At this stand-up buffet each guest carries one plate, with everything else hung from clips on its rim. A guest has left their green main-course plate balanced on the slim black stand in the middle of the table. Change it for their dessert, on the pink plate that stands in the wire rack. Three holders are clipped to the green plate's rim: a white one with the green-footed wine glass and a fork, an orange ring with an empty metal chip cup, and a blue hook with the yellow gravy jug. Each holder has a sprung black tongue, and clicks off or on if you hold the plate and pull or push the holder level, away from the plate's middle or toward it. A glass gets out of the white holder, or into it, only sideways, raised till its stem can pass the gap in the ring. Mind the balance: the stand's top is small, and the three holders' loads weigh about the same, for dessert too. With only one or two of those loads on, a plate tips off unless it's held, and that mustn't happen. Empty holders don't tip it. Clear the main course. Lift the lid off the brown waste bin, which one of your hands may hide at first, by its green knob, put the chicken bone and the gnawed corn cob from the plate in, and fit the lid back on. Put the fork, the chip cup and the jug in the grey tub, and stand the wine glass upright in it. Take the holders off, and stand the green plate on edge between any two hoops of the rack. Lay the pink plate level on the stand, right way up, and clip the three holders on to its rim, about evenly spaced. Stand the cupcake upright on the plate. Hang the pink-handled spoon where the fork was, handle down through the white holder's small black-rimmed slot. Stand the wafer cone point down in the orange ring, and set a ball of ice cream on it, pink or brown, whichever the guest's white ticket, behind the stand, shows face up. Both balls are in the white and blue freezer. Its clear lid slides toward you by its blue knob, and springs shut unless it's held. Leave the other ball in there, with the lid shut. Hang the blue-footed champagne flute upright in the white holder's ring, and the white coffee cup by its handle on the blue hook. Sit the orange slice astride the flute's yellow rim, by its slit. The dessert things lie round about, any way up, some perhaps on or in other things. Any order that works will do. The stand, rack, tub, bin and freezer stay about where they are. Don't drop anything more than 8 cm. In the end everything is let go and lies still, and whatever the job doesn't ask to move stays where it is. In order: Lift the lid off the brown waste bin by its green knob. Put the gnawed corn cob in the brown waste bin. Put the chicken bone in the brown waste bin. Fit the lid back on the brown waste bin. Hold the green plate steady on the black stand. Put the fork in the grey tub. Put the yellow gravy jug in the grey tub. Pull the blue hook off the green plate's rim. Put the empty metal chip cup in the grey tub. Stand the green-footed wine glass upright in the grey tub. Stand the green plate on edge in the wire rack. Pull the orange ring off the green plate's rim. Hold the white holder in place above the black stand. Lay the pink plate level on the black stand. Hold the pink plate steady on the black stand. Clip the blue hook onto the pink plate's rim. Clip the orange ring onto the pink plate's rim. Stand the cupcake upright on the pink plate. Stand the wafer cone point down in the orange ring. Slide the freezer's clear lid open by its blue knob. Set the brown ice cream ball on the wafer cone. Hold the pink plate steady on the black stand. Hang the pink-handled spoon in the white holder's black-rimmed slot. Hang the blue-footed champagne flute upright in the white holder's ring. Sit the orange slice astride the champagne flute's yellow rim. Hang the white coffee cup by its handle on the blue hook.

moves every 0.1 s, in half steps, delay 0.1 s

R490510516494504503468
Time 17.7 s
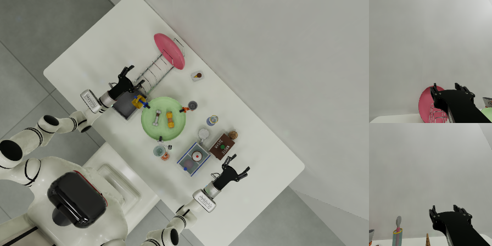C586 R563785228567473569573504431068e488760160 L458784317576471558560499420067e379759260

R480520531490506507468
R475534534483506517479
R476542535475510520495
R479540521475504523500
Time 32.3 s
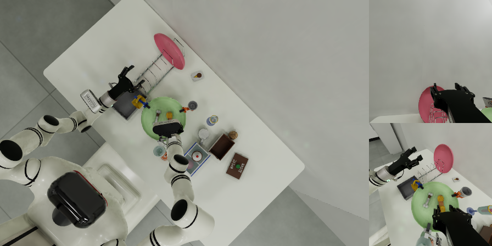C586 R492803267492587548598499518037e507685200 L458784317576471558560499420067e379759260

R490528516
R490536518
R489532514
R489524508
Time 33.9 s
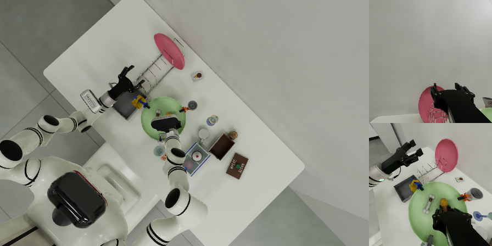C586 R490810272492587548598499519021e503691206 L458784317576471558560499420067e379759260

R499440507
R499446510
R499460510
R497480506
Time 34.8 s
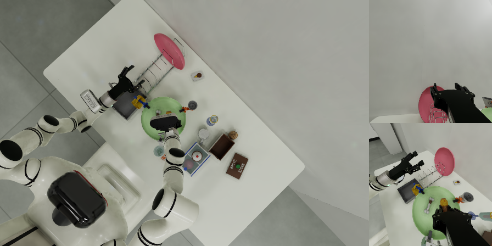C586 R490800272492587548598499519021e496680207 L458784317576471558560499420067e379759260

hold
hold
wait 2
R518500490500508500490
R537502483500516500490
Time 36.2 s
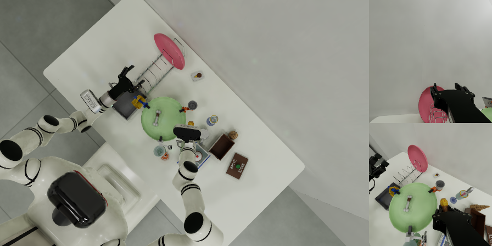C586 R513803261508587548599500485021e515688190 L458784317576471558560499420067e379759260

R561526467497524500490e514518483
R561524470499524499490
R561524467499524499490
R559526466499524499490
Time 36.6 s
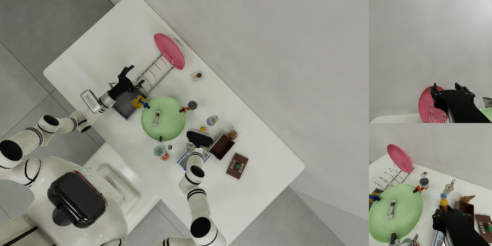C586 R525807255516588545594500467021e519692186 L458784317576471558560499420067e379759260

R559524469499524499490
R561526467499526501490
R555526467499524501490
R554526466499524501490
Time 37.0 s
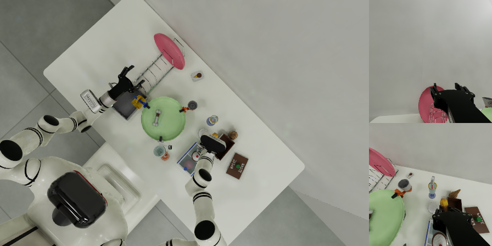C586 R538812249524588541587499451021e521696182 L458784317576471558560499420067e379759260

R555528467499526501490
R538520476497518500490
R521522484499510501490
R521528487500510500490
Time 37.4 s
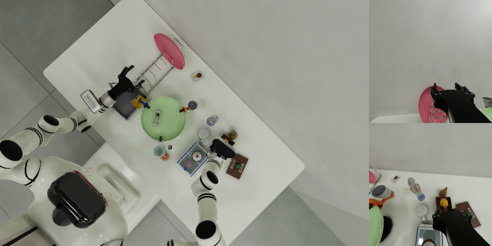C586 R548816244530588537579499438021e521700181 L458784317576471558560499420067e379759260

R516542487499508499490
R500550494
R492544497
R493534499
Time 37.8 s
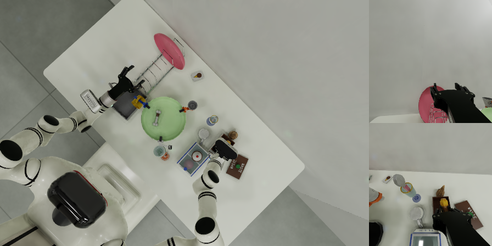C586 R551824242532588535576498435021e521707182 L458784317576471558560499420067e379759260

R494520500
R494514500
R496508499499500501514
R497504500501500501510
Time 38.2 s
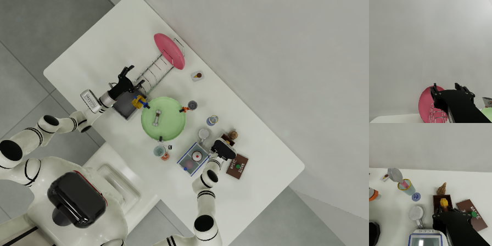C586 R551826242532588535576499435022e520710182 L458784317576471558560499420067e379759260

R499502501501498501507
Re497496506
hold
R499498504
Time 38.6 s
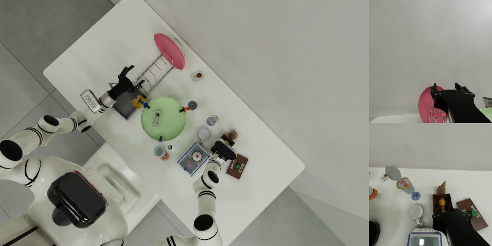C586 R551827242531588535576499435030e520709183 L458784317576471558560499420067e379759260

R494492497
R493486490
R493468484
R491454477
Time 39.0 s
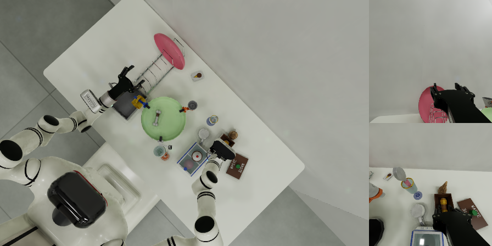C586 R548825242530588536576500436030e521707181 L458784317576471558560499420067e379759260

R496458482
R503470486
R503486492
R503496497
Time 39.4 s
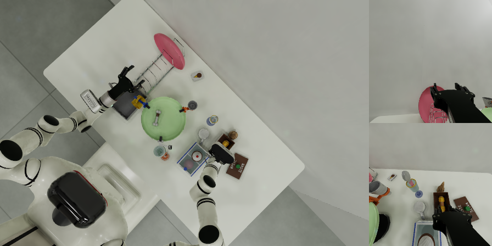C586 R547818239530588536576500436030e523702177 L458784317576471558560499420067e379759260

hold
hold
hold
R482492507497498500492
R460484517497494500492
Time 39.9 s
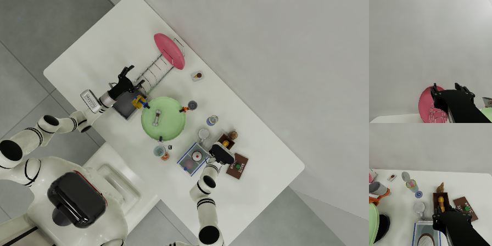C586 R546817238531588535576499436028e523700178 L458784317576471558560499420067e379759260

R442476530499490501494
R441474528497490503500
R438472531497490503500
R459482521497494500500
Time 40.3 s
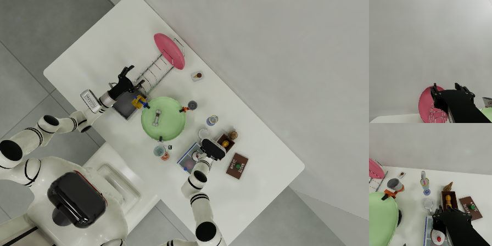C586 R536812244528589535580499440022e521697182 L458784317576471558560499420067e379759260

R458484520497492500500
R446480523496492501500
R435474531497488503500
R456482521499492501500
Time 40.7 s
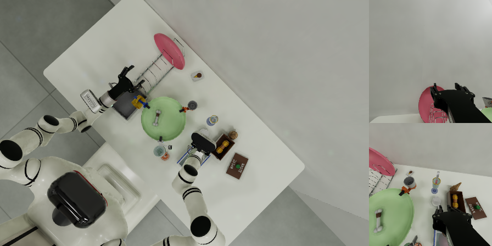C586 R525808249525590535584498445022e518693187 L458784317576471558560499420067e379759260

R459484518499494501500
R448480521496492501500
R434474533497488503500
R456482521497492503500
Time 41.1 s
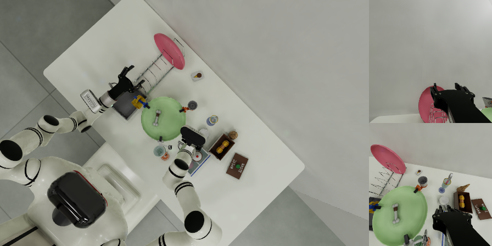C586 R514803255521591535587499451022e514689193 L458784317576471558560499420067e379759260

R456488518496494501500
R446486523496492501500
R431484533497488503500
R459492518499494501500
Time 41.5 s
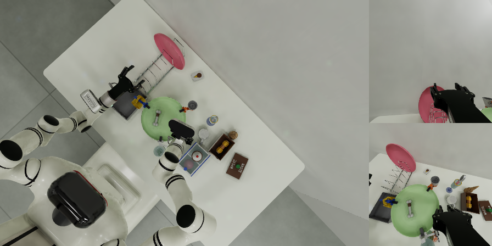C586 R503800259518592534590499457022e509687198 L458784317576471558560499420067e379759260

R458500517497494500500
R446506523496492501500
R428506533497488503500e470520533
R458506517497494500500
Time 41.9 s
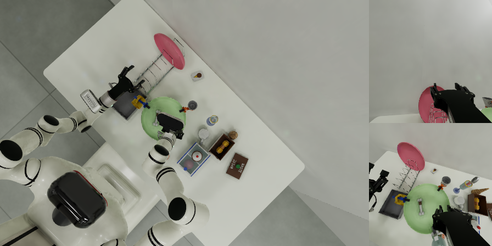C586 R495800264516593534592499461022e505687203 L458784317576471558560499420067e379759260

R459512513496494501500
R456516518496492501500
R449516520497492503500
R459514513497494500500
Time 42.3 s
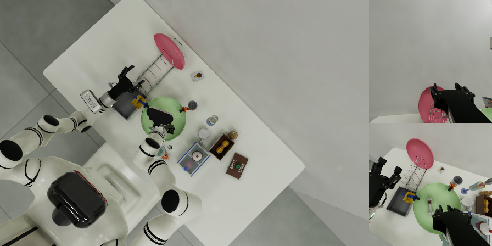C586 R486802268513594533594499466022e500691207 L458784317576471558560499420067e379759260

R467510510497494500500
R473510510
R482508507
R482506504499498501500e496514504
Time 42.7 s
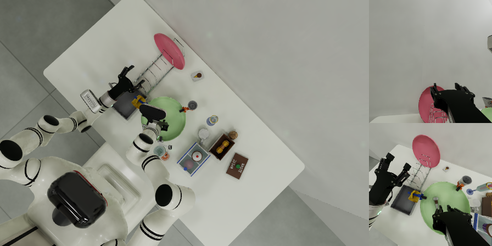C586 R480803271512594532595499469022e496693211 L458784317576471558560499420067e379759260

R484506504e497514503
R490508504500498500500
R489508503
R487506504499498501500
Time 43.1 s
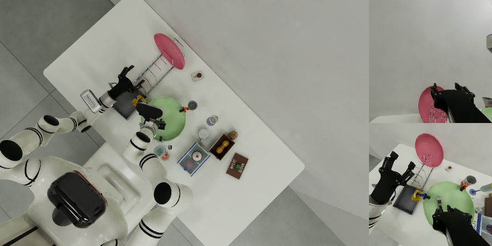C586 R477804272511594532595499470022e495695212 L458784317576471558560499420067e379759260

R490504504
R496502501
hold
hold
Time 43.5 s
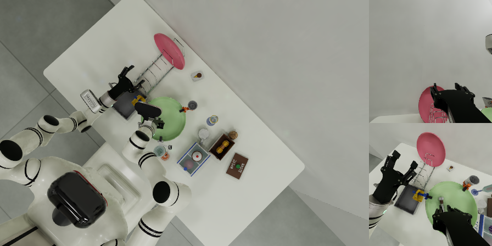C586 R475805272510594532596500471022e494697212 L458784317576471558560499420067e379759260

hold
R500514503500494500500
R501526507500488500500
R501530507500492500500
R500530508
R499522504
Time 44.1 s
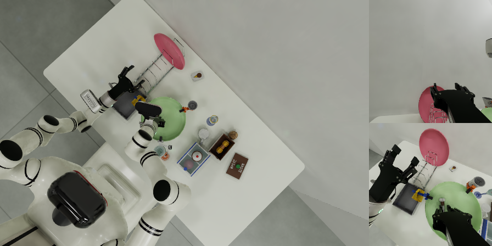C586 R476809274509594532597499476022e494699212 L458784317576471558560499420067e379759260

R500514500
R500508503500498500490
R501506501500498500490
R500506500499500501481
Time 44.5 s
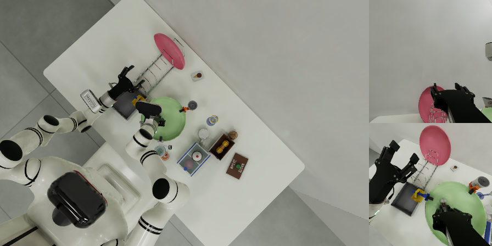C586 R476811275509594532597499477014e493702213 L458784317576471558560499420067e379759260

R500504500500500500486
R499502499500500500492
R500502497500500500493
R500502497499500501493
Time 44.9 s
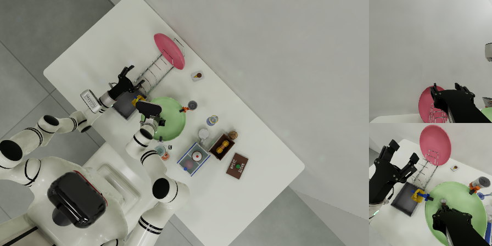C586 R476812275509594532597499477008e493702213 L458784317576471558560499420067e379759260

R499492499
R500480497
R503458500
R504442504
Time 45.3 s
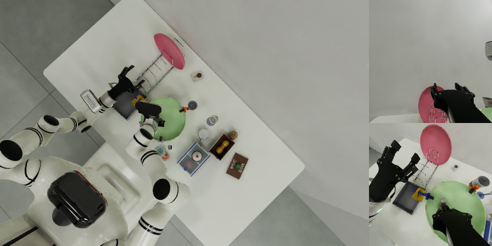C586 R475809274508595531597500478008e494700213 L458784317576471558560499420067e379759260

R506450506
R507464504e511486492
R506482503e508498494
R506494503
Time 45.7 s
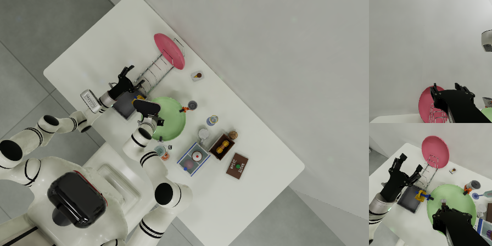C586 R475801274508595532597500478008e496695211 L458784317576471558560499420067e379759260

R506498500
R504498501
R504498501
R504498501
R504500501
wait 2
